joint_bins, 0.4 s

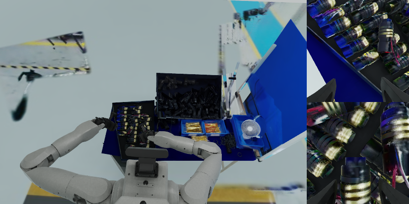R joints -55 -32 90 100 -96 -35 -39, 515 74 79, 35 38 -86, 60 -79 -10, 55. L joints 66 76 -88 -110 86 44 -6, 547 310 192, 37 -29 -88, -51 -86 7, 58. Camera -89 -34 1488, 56 2 -83, 4 -100 1

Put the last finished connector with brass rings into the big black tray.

126 125 126 134 124 126 124 170 128 128 128 128 128 128 128 169
